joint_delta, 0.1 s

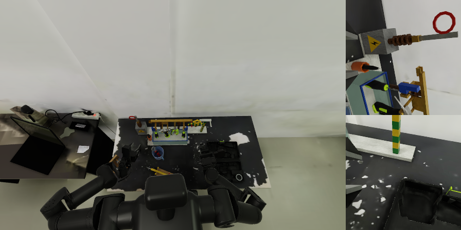R joints 12 -48 31 -125 -115 -39 -43, 387 -273 88, 68 -1 -73, -72 -18 -67, 37. L joints 8 75 -29 -137 65 9 37, 393 208 201, 83 -26 -50, -30 -95 0, 45. Camera 44 -28 1300, 46 -3 -89, -6 -100 0

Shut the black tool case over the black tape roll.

R454489433528393533395501 L500500500500500500500501
